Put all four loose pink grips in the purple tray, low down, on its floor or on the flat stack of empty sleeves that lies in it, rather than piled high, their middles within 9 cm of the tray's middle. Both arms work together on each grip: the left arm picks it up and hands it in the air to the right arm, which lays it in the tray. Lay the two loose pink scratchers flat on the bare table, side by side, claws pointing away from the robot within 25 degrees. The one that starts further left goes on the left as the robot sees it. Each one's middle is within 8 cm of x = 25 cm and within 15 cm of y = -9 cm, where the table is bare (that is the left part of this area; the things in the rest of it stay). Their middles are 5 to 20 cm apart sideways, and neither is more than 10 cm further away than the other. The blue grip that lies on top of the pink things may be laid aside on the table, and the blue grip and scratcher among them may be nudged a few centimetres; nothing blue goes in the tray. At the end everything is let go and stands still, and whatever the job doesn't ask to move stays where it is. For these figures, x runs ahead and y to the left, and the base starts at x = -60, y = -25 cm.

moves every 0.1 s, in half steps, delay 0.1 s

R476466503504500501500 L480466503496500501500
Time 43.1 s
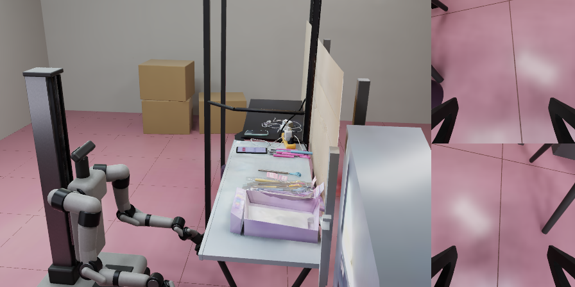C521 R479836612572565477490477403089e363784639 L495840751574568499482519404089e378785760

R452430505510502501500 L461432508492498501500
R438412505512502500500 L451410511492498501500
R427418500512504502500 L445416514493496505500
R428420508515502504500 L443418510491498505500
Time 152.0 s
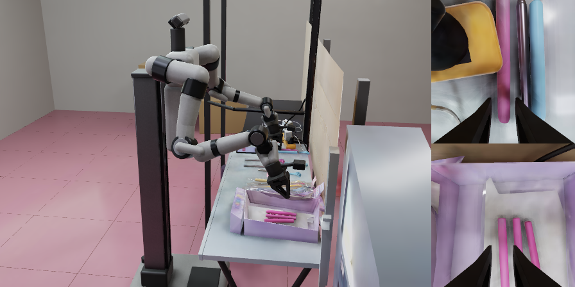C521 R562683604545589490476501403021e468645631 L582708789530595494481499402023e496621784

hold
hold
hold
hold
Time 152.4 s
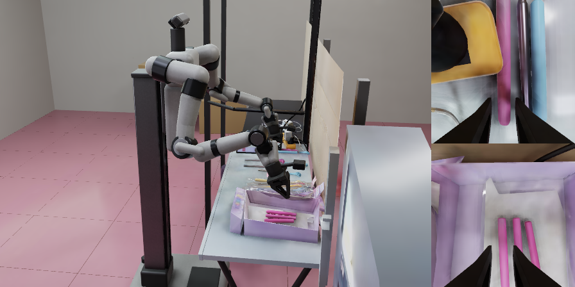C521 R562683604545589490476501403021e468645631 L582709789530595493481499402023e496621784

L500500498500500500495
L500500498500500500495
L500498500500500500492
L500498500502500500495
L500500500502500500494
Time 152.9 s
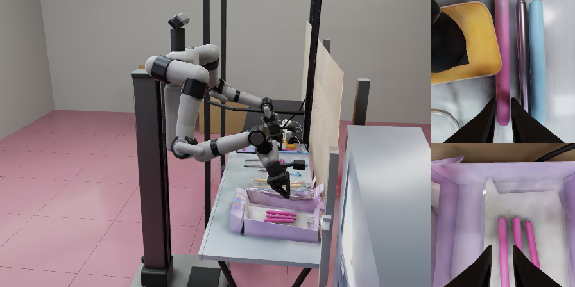C521 R562683604545589490476501403021e468645631 L583709789530595493481499402014e496621784

L498500500500498502495
L500500500500500502495
L500498500500500500495
L500498502500498500495
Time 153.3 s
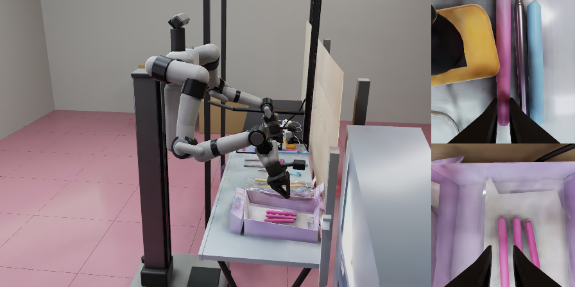C521 R562683604545589490476501403021e468645631 L583709788530595493481499402011e496621784

L500498502500498500506
hold
hold
hold
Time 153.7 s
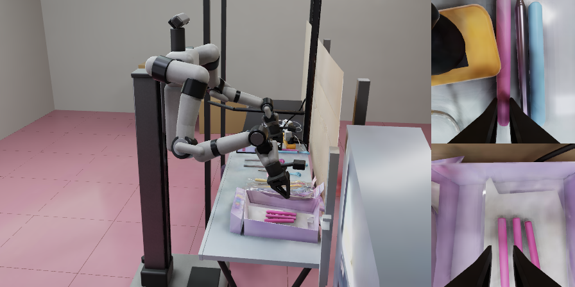C521 R562683604545589490476501403021e467645631 L583709789530595494481500402011e496621784

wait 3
R502480504497500488500 L498480498
R503460506493500477500 L498460496
R506466517500498480500 L501440488
R507484529509498489500 L497430492
R514486535513496493500 L498434486
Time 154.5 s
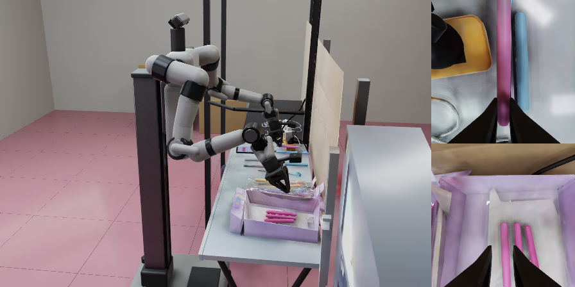C521 R562678605554584488476501403021e464647633 L582703786530595493482498402011e494621786

R514486539519494494500 L490458465492502501500
R514486539524494497500 L486476443482502500500
R511488531520496498500 L486488447482502500500
R518486532518496496507 L488492447484502500500
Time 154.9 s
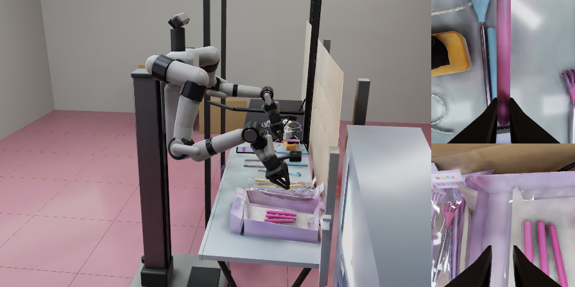C521 R564677612556583501479515403021e465647635 L582691778531594486481491402011e491621787

R514492537518496500507 L489492435482500500500
R517492542520494500500 L487492419480502500500
R513490529514496496500e510496497 L490496449488502499500
R512490533514496498500 L493496451488500499500
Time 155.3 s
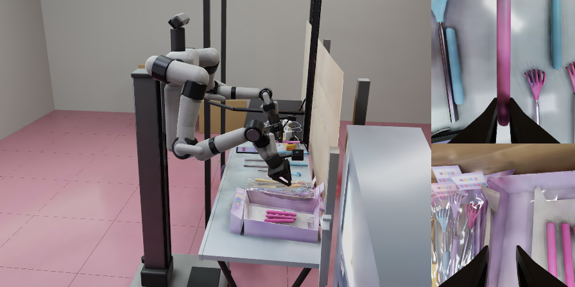C521 R566676619556582513482527405027e468647637 L579690766531592475480480404011e489625785

R512492533516496500500 L493490440484500498500
R517490544520494498500 L489490419478502498500
R513490531514496496500 L490496449486500500500
R512492535514496498505 L493496453486500500500
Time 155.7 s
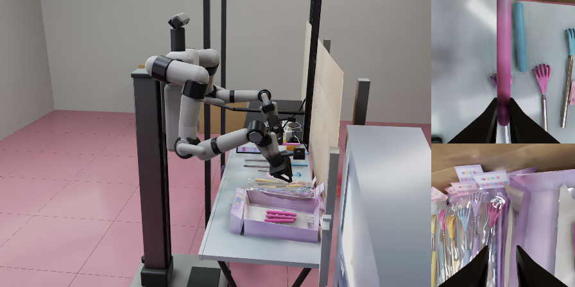C521 R568675625556580522484536408027e470647639 L578689754531588465480470407011e487630782

R513494549518494498505 L493490438484500500500e494514485
R518490556520492496500 L489488423480502498500
R512492539514494496500 L492492449486502500500
R511492545513492494500 L492496449486502500500
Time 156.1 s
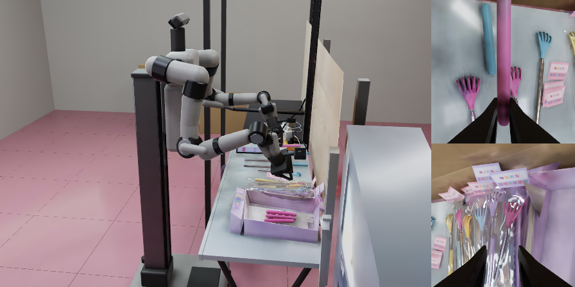C521 R569675632556577530486545412031e472648642 L576687743532584456480460411011e485633778

R514492555517492494500 L493492434484500498500
R515492567519490494500 L487490417478502498500
R511494545513494494500e498500496 L490494443484502500500
R511494545513494494500e493500495 L494492448486500500500
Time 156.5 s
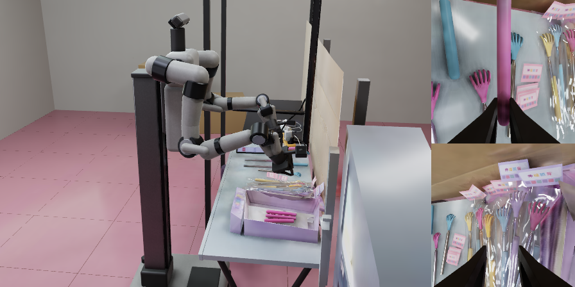C521 R572673641557571541492555417031e473648644 L574686731531578446479450416011e484638774

R509502549511494495500 L495488434484500498500
R511498565515492494500 L491486418477500496500
R507496546514494496500 L492492447486500498500
R509494543513494494500 L493492451486500500500
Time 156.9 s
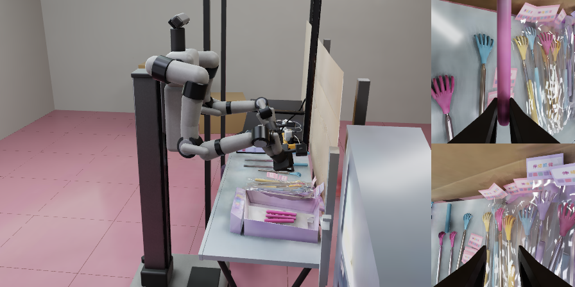C521 R573674650558566548496561421031e472648644 L572685719532572438479442421011e482641769

R512494555515494494500 L495488434482500498500
R512496571519492494500 L491486417478502498500
R507496547513494494500e495498492 L492492447486502500500e490516465
R507496544513494494500e494498487 L494488448486500498500e490516465
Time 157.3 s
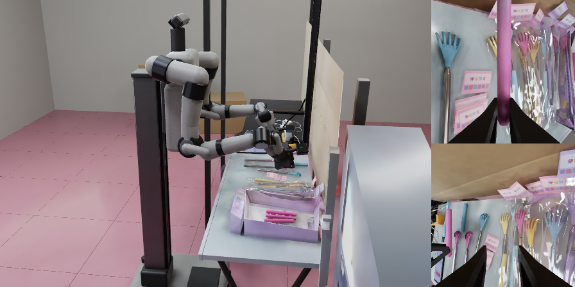C521 R575673659558558557502569428031e472649646 L571684708532565431479434428011e481644764

R507498547514494496500 L493486436482500498500
R508496557516494496500 L490488429480502498500
R509492545511494495500 L494490446484502498500
R508494537510496495500e499496488 L496492460488500497500e491510473
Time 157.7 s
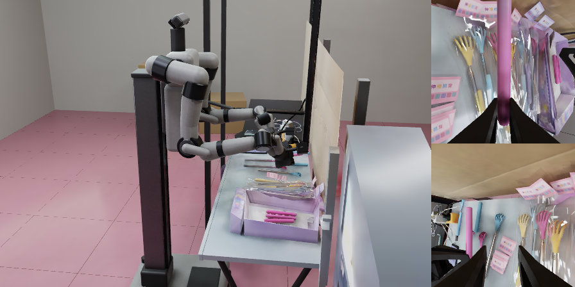C521 R577673668557552563506574433031e472649646 L569681696532557424477426436011e479647757

R505496532510496497500e498496486 L496494464490500497500e491510471
R503498526508496499500 L494494464490500499500
R506496521506498497500 L496492468492500499500
R507490525506496495500 L497494474492500499500
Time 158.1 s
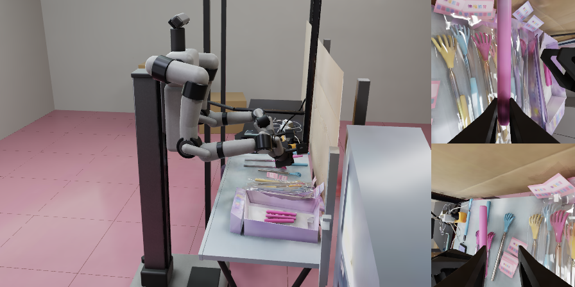C521 R577674673557548567508578438031e471649645 L568681690532552421478423441011e478648753

R504492522506496497500 L498496480494500499500
R506494515 L498496482
R506494515504498498500 L500494478494502499500
R506492519e503496488 L500494480494502499500
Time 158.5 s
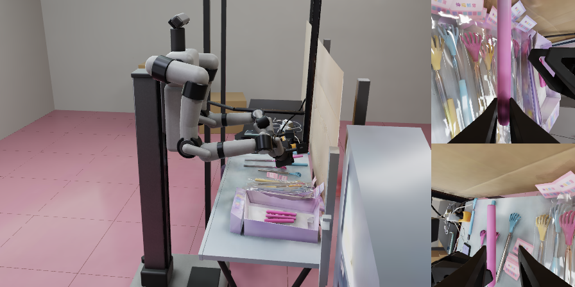C521 R577674675556545569509580440031e472649645 L568680686532549419477421443011e477649751

R506492517504498498500e503496488 L500496484e496504484
R503494508 L501496490e496504484
R502496502 L499496492
R502496502
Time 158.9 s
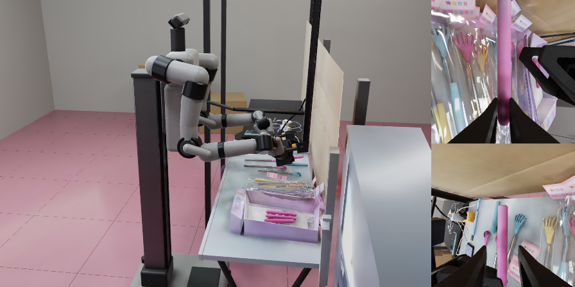C521 R578673678556544570511581442031e472648644 L568680684532547418477420445011e477649749

R502494504
R502494504 L500496498
R502496504 L500496498
R502496504
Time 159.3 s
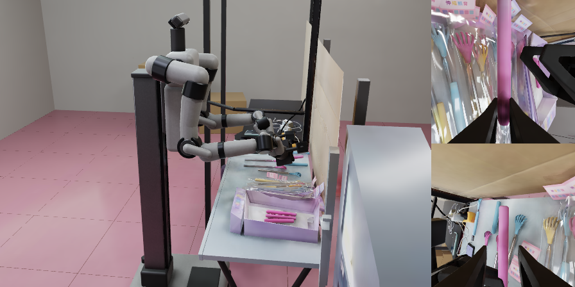C521 R578673678556543571511581442031e472648644 L568680684532547418477420445011e477649749

hold
hold
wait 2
R503508512
R506514519
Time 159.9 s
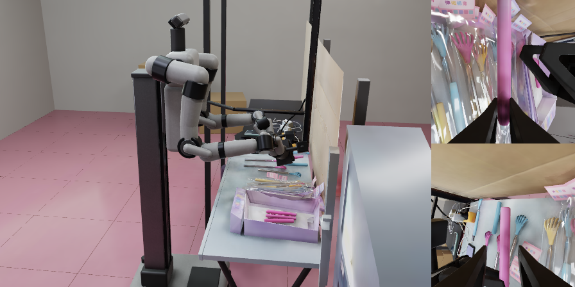C521 R578673678556543571511581442031e472648644 L568680684532547418477420445011e477649749

R504518520
R505514511
R505510511500502502500
R505510511
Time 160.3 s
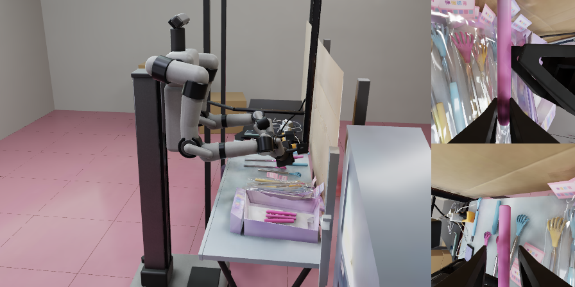C521 R579676682556543571511581443031e472648645 L567680684532547418477420445011e477649749

R505510510
R505510510
R505510508
R505506506
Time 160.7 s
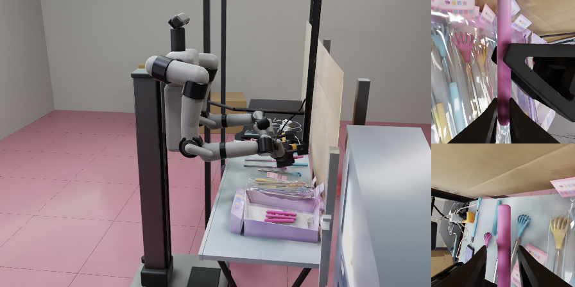C521 R580677684556543571510582443031e473648646 L567680684532547418477420445011e477649749

R504504500
hold
R502500500498502500495
R502500500498502500495
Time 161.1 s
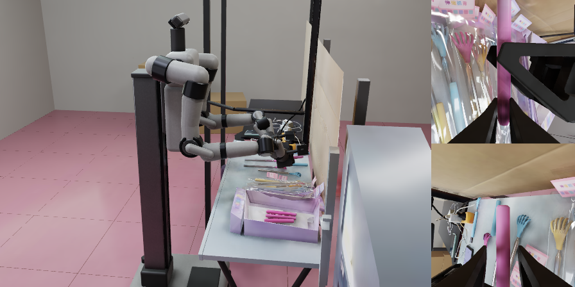C521 R580678685556543571510582443030e473648646 L567680684532547418477420445011e477649749

R500500500498500500492
R500502498498500500492
R498502498500500500492
R498500500500500500492
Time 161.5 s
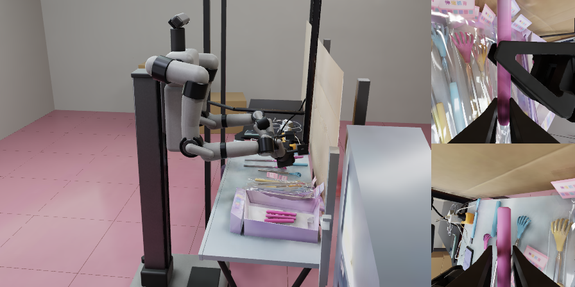C521 R580678685556543571510581443019e473648647 L567680684532547418477420445011e477649749

R500500500500500500493
R500498500500500500494
R500498500500500500495
R500498500500500500495
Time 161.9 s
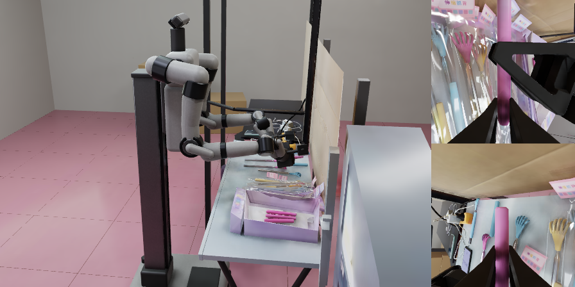C521 R580678685556544570509581442012e473648647 L567680684532547418477420445011e477649749

R500498502500500500495
R500498502500500500506
hold
hold
